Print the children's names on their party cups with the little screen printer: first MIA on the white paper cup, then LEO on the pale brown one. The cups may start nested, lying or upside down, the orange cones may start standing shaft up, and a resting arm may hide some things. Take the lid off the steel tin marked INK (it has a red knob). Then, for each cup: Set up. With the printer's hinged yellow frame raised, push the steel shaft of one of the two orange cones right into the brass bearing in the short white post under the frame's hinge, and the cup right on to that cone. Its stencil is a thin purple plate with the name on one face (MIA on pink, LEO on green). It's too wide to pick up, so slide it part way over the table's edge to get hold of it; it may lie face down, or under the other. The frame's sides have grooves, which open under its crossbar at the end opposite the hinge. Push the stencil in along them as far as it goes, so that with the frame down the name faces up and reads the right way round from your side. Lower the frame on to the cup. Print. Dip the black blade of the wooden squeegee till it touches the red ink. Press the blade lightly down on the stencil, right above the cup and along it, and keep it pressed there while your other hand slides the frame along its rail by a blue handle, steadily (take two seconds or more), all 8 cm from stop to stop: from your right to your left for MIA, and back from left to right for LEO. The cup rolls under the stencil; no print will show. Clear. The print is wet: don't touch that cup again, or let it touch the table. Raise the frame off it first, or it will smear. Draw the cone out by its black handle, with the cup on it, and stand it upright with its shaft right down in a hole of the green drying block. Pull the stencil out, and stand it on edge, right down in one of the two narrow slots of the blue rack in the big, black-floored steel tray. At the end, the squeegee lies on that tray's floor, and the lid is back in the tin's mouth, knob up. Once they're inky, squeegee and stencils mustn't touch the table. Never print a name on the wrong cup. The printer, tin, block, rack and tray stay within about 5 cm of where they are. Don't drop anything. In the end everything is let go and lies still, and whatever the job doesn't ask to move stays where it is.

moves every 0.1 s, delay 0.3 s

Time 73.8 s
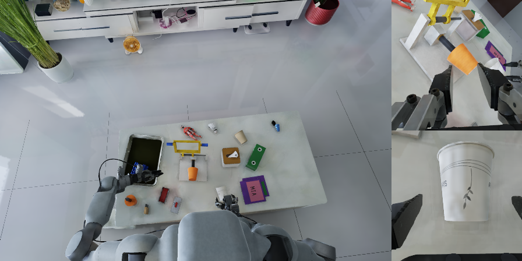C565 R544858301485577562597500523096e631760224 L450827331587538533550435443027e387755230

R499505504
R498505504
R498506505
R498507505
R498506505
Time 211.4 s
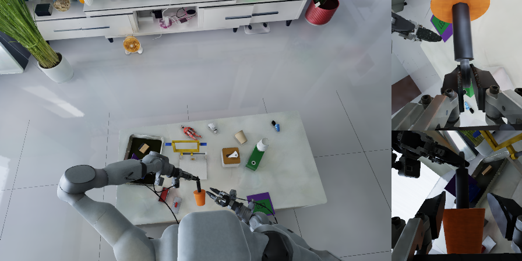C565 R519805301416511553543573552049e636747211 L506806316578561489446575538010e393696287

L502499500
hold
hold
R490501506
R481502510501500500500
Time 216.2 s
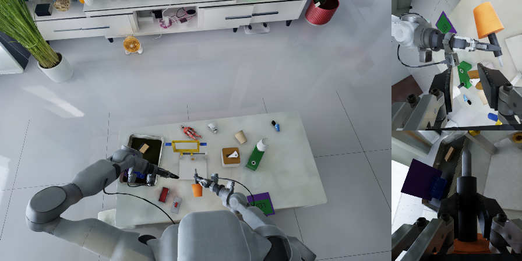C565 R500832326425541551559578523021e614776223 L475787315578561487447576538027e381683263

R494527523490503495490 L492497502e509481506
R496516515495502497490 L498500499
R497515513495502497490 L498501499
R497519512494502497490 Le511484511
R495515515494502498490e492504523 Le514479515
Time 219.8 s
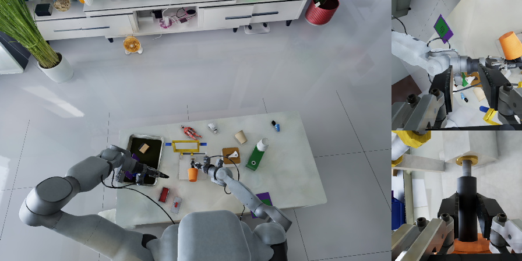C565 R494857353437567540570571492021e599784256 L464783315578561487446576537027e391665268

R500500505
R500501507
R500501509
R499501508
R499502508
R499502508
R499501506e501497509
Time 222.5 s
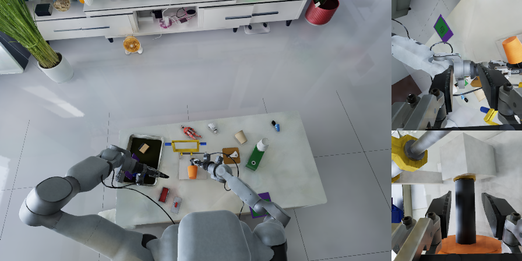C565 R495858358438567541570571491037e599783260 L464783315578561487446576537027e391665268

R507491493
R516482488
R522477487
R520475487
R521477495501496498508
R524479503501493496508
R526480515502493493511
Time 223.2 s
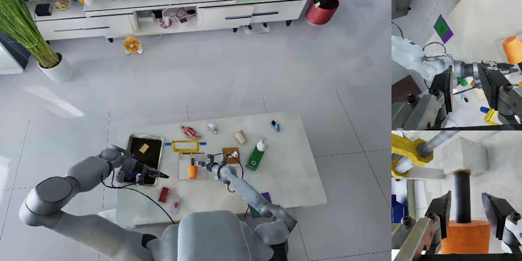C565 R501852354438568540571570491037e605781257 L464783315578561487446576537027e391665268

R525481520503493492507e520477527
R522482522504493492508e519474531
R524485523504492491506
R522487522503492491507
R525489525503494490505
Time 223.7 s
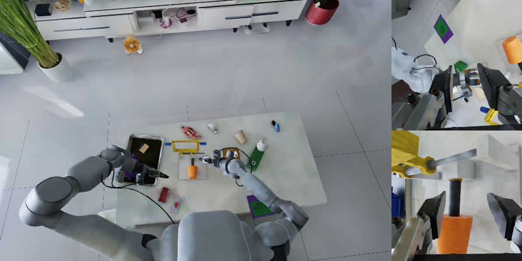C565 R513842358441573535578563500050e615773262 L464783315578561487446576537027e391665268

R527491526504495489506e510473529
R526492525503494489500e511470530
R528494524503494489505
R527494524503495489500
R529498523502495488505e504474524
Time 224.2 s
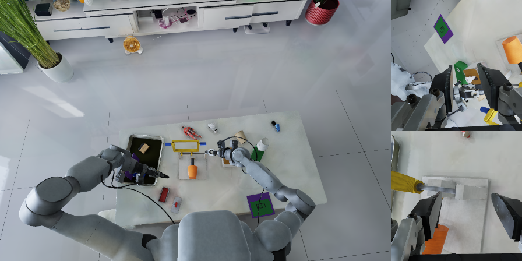C565 R524836368449580532586549513059e620762274 L464783315578561487446576537027e391665268

R530499524502495488500e506464529
R533500523503495487506
R533503521502495487500
R532505518501495487506e499466525
R534505519502496486500
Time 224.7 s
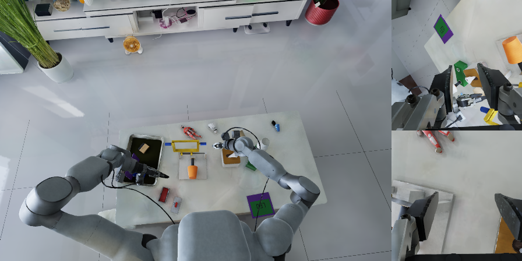C565 R536834379463587531592531524065e622749287 L464783315578561487446576537027e391665268

R534506518502496486505
R532508516501496486500e491472522
R533508516501496485506
R534507516501496485505
R534509515501496485507
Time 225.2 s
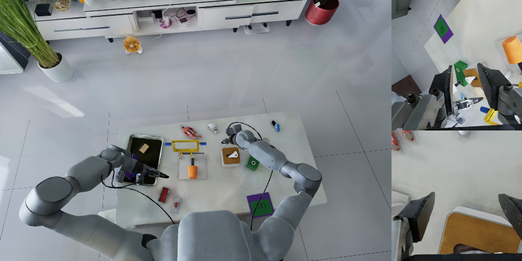C565 R551837387481593531594509532073e620736298 L464783315578561487446576537027e391665268

R535509516501496485505
R521506509501498491500
R519505508500498491506
R520506508500498490506e484487514
R520505510500498491500
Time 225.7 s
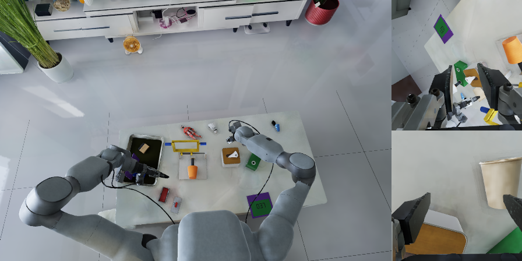C565 R565842393501595531591486538081e614726307 L464783315578561487446576537027e391665268

R515503507500499494500
R513503505500499495509
R510504504500498495509e487488510
R511504504499499495507e484485512
R511501505500499495500
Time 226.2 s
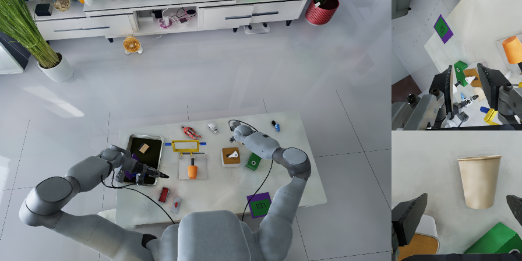C565 R573844396512594531588475541088e609722311 L464783315578561487446576537027e391665268

R511501505500499496500
R509503503500499497500e488491507
R508503503500499497500e484488509
R509501504500498496500
R506500504
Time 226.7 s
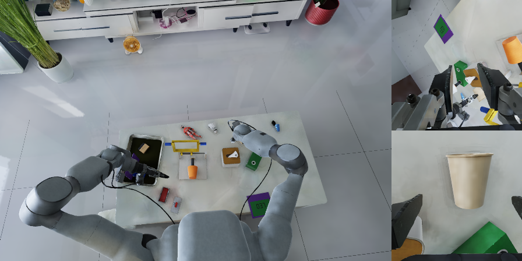C565 R577846397518594531585470543096e604719315 L464783315578561487446576537027e391665268

R503500502
hold
hold
hold
R503510503
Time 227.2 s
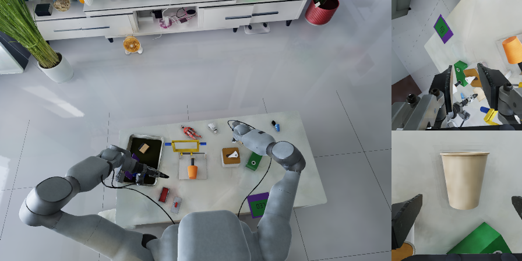C565 R579847398520593531583467544096e598717317 L464783315578561487446576537027e391665268

R505521507499501499500
R507528507e475518507
R508525507499501499500e475515506
R510515506
R508512506
R504512505
R503512503
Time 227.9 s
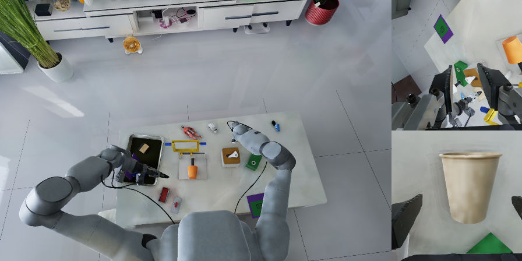C565 R581857401521593529583467544096e591723319 L464783315578561487446576537027e391665268

R503508502e487503503
R503506502e486502503
R503505504
R504505504
R502508502
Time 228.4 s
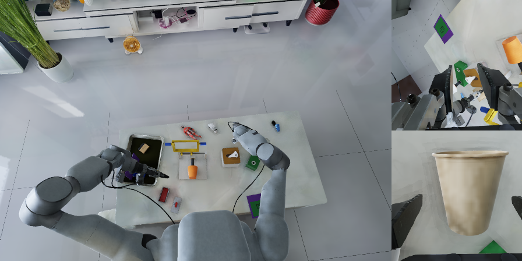C565 R582862402521594529584468544096e587727320 L464783315578561487446576537027e391665268

R502507502
R501504502500500499494
R501501501500500499494e494501501
R500500500500500500488
R500500501500500500488
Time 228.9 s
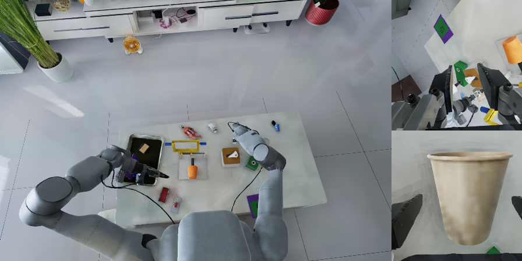C565 R583864403521593529584467544095e584729320 L464783315578561487446576537027e391665268

R499500501500500500488
R500500500500500500488
R500501499500500500488
R499501499500500500488
R499501499499500500488
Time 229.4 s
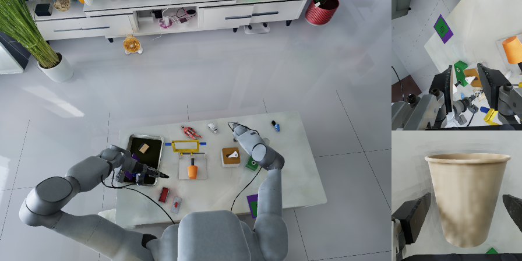C565 R583864404522593529583467544077e583729320 L464783315578561487446576537027e391665268

R500501499499500500488
R500500500500500500488
R500500500500500500488
R500501499500500500494
R500500499500500500494
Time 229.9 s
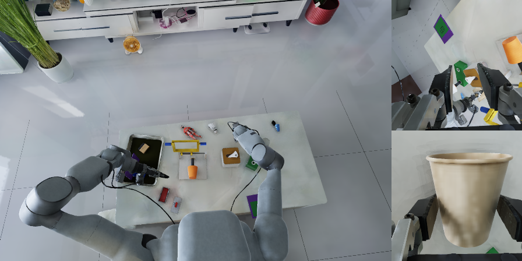C565 R583865404522593528583467544061e582730320 L464783315578561487446576537027e391665268

R500500499500500500494
R500500499500500500504
hold
hold
R500484500
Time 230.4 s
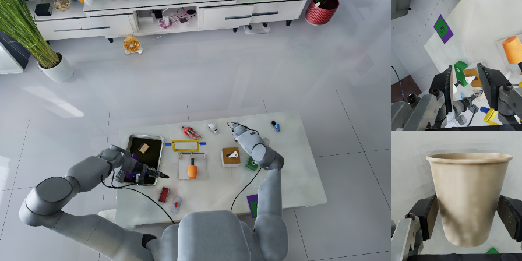C565 R583865403522593528583467545061e583728320 L464783315578561487446576537027e391665268

R500467500
R495454493499501504500
R488452483498502508500
R483455473497502509500
R478457470496502510500
R476464469496502510500e520458491
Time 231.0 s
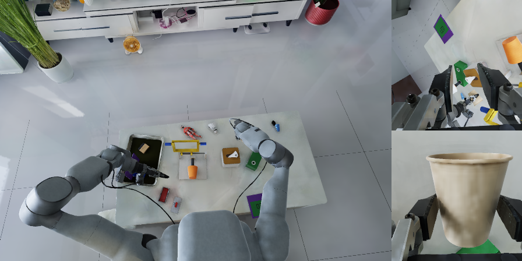C565 R583852402520594528585469543061e590717321 L464783315578561487446576537027e391665268

R479469473497503509500e513463491
R481476473497502508500
R483480473497502508500
R480484473496502508500
R476486473496502508500e503479494
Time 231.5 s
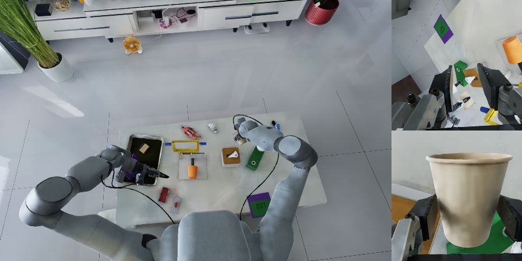C565 R574833389505597522591486540061e602696316 L464783315578561487446576537027e391665268

R475489473496503508500e500480496
R477492472496502508500
R476496471496502508500
R475498471495503508500
R473500471495503508500e500494498
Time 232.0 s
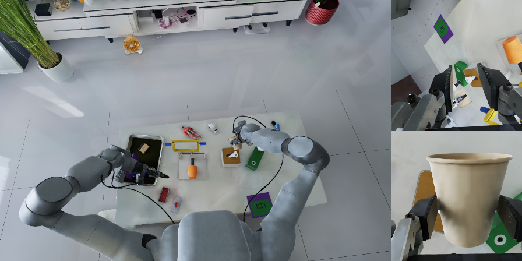C565 R563825375491598516593503536061e607687312 L464783315578561487446576537027e391665268

R475501473496503508500e499495499
R477504471496502508500
R476506470495502508500
R476508470495502508500
R474508470495502508500
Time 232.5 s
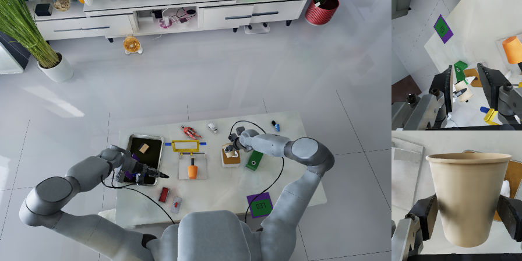C565 R551825362478597510594518530061e609686310 L464783315578561487446576537027e391665268

R476508469495503507500
R476508469495503507500e501509501
R476509470495502507500
R478510470494502507500
R478510469494503507500
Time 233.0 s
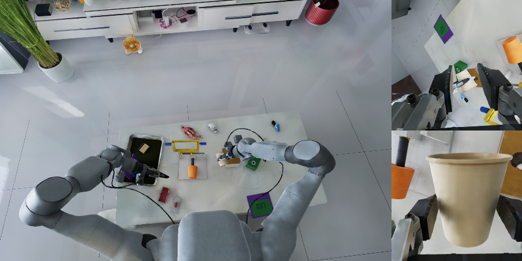C565 R539829349466594504592533524061e612690309 L464783315578561487446576537027e391665268

R478509470495503507500
R477509468495503507500e510521496
R477509469495503508500e511524496
R477510469495503508500
R477509470495502507500
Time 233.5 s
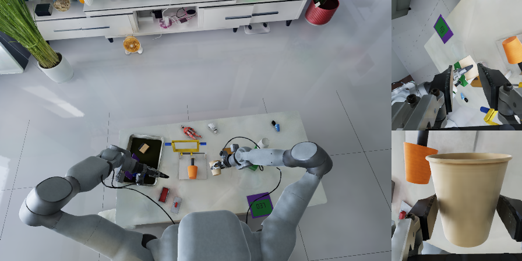C565 R529833337456590499588544517061e612696310 L464783315578561487446576537027e391665268

R477509469494503507500
R476510470495503507500e505526497
R475511471495503507500e504530496
R474512473494503507500
R472513478495504507500
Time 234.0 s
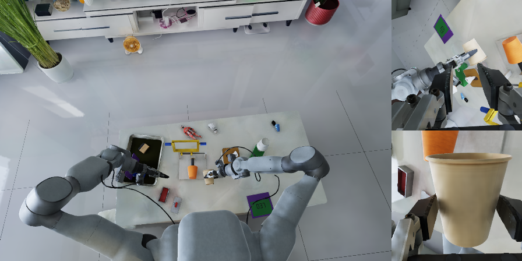C565 R518838324444583495583556509061e615706309 L464783315578561487446576537027e391665268

R472515482495504507500
R474516487496503506500e494533498
R478516495497503505500e496531496
R482513498498503504500
R489508499
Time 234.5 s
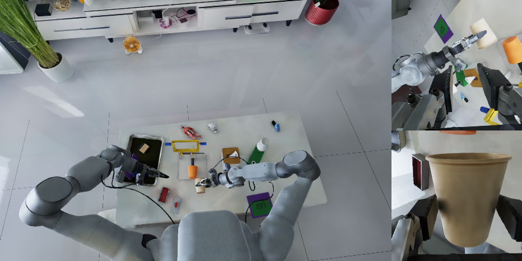C565 R505844313434575492575566499061e613719309 L464783315578561487446576537027e391665268

R491506501499501501500
R491506504499501501500
R491507503499501501500e499516495
R493507502499501501500e502516493
R494506502499502501500
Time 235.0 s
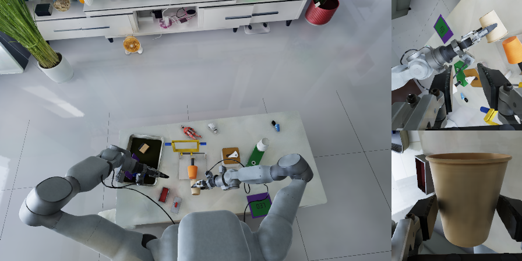C565 R499849312431572492572569495061e611728308 L464783315578561487446576537027e391665268

R494505502
R493505502499501501500
R494505502
R497504502e501508496
R498501500e503506496
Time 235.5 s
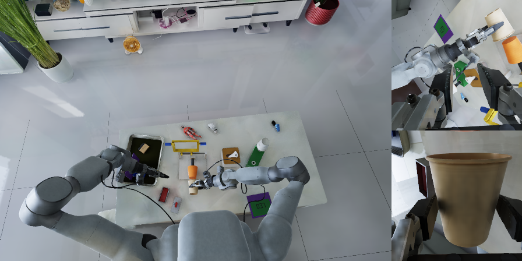C565 R495851312429570492571570493061e610733307 L464783315578561487446576537027e391665268

hold
hold
hold
hold
R500501511
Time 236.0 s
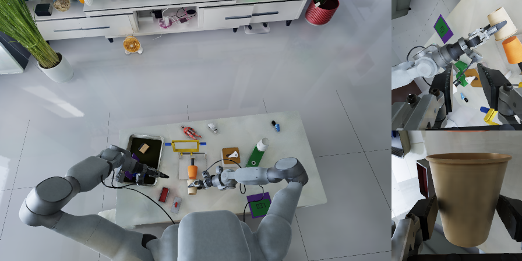C565 R494852313429570492570571492061e609736307 L464783315578561487446576537027e391665268

R500502521498500500500
R498502530
R498502532e496508499
R498503530e497510497
R499504527
R500503518
R499502515
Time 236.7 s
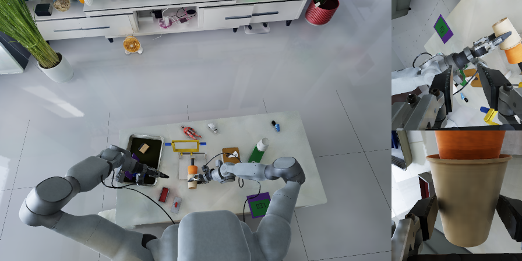C565 R494853323429570490570571491061e607737308 L464783315578561487446576537027e391665268

R498501514
R498501515
R498500509e499505498
R498500508e500505498
R499501507
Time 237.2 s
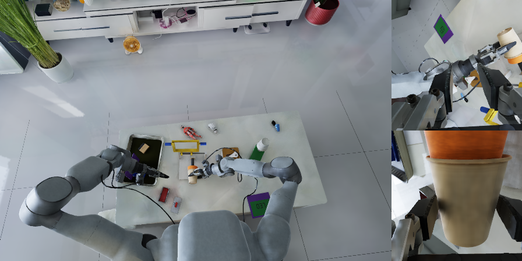C565 R494855331429570491571570491061e605739308 L464783315578561487446576537027e391665268

R500501508
R498500507
R498500508
R499500509
R499500506
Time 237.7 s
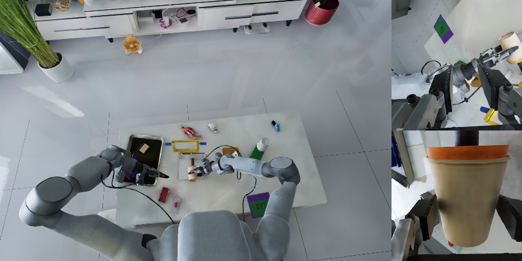C565 R494856334429570491571570491061e604740308 L464783315578561487446576537027e391665268

R500500505
R500500505
R500500505
R500500505
R501500505
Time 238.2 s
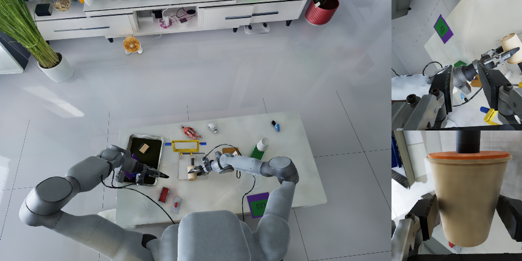C565 R493856336429570490570571491061e602740308 L464783315578561487446576537027e391665268

R501500504
R501500504
R501500504
R501500504
R501500503
R501500503
R501500503
R501500503
R501500503
R501500503
R501500503
R501500502
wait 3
R501500501501500500518
R501500501501500500518
R500499498500499500514
R496499491
R496499490
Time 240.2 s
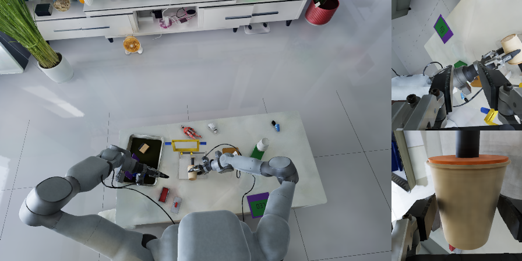C565 R494856338429570492570570491069e602741309 L464783315578561487446576537027e391665268

R496499489
R496499489
R508486491
R521474494
R527473493500500501500
R522479486501502502500
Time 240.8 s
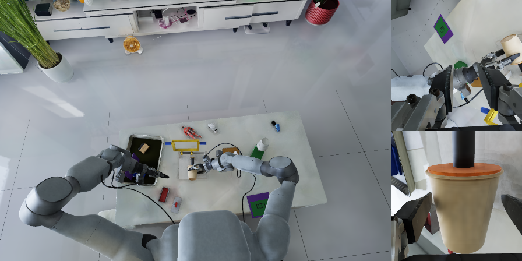C565 R495855339429570493571570491077e604739308 L464783315578561487446576537027e391665268

R515495471504507504494
R511506464508511505494
R509513450507512506491
R508511450507512507494e526521462
R510509452507512508493e522523461
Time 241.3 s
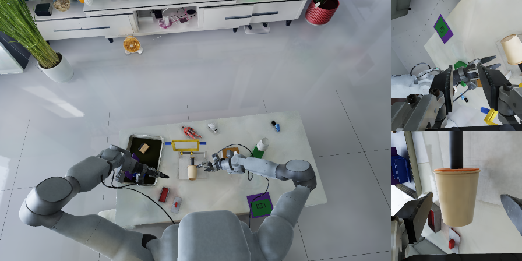C565 R509847341428569508568573490075e618734300 L464783315578561487446576537027e391665268

R510508454507513508500
R512508456507513508495
R513507455506513508500
R517508457505513507500
R517507459504512507500
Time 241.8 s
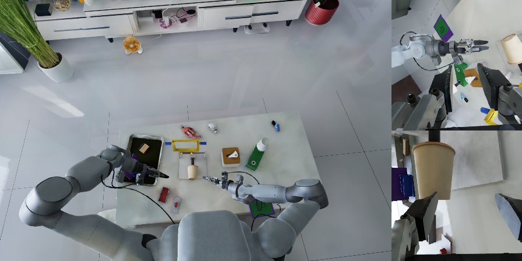C565 R519853324428554543555582489064e629744281 L464783315578561487446576537027e391665268

R520507463503512506500e505522461
R522507465503513506500e505521457
R523504466503513506494
R522505466502512506494
R521503468501512506494
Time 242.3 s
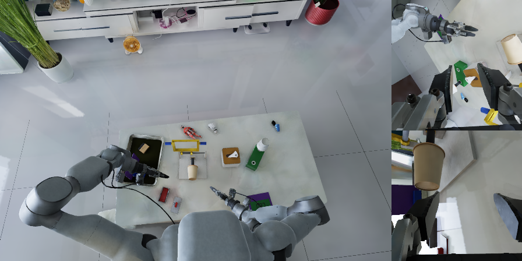C565 R531855309436540566544589488063e631754265 L464783315578561487446576537027e391665268

R522503469501512505500e501512457
R522502470501511505500e501509454
R524502471501512504500
R525502473500512504500
R523500472500512504500
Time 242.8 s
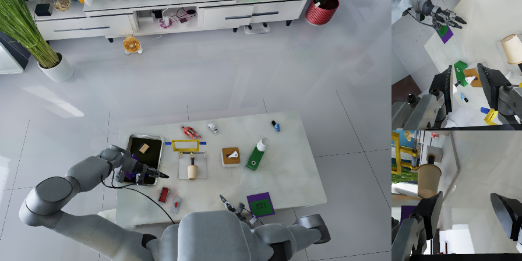C565 R543856298448532579535593485056e631760248 L464783315578561487446576537027e391665268

R524501473501512504495e495503451
R523501473501512504495e493502447
R528502474501513503494
R528501476501512503500
R526501476501512504500e488499458
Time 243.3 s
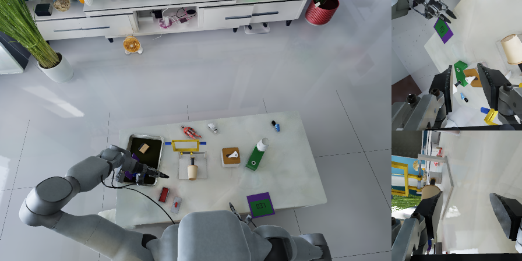C565 R557857286465527590527595483053e629763229 L464783315578561487446576537027e391665268

R527501476501512504500e485498455
R529502476501512504500
R530503478502511503500
R528504480502511504494e482498466
R528504480501511504494e481496464
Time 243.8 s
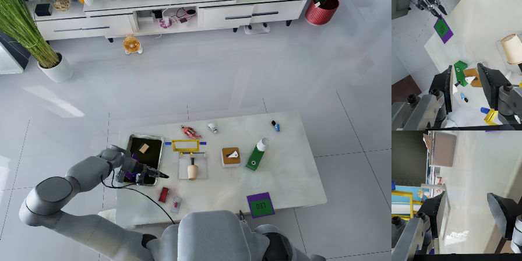C565 R572857275484522596520596481049e624763209 L464783315578561487446576537027e391665268

R532505480499511504493
R531505483499509505500
R516503490500505504500e488496480
R513504492499504504500e486495478
R519505491498506505500
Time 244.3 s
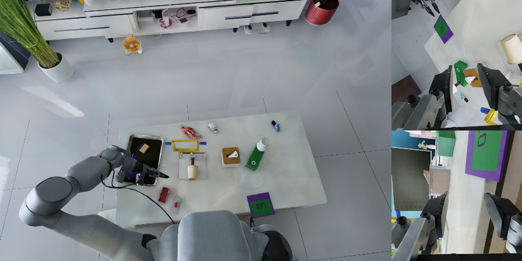C565 R588860266501520598512597480042e616762197 L464783315578561487446576537027e391665268

R520504492499505504500
R508502495499503503500e490497487
R504502496499502503494e490495485
R507501496499503504494
R507502498499502504493
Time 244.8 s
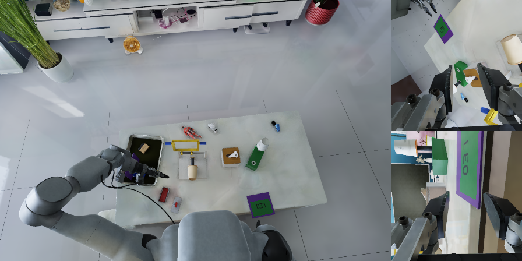C565 R598863262507522597507597478041e613761191 L464783315578561487446576537027e391665268

R505502498498502504500
R504502498498501503500e495495491
R502500498499501504500e493496489
R503500498500502504500
R502500499500501503500
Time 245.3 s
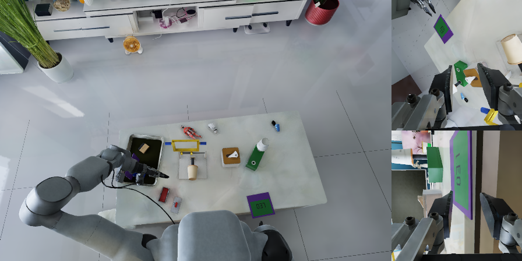C565 R603865260509526596503597474033e611759187 L464783315578561487446576537027e391665268

hold
R496499500
R495499500
R495499500
R495499500
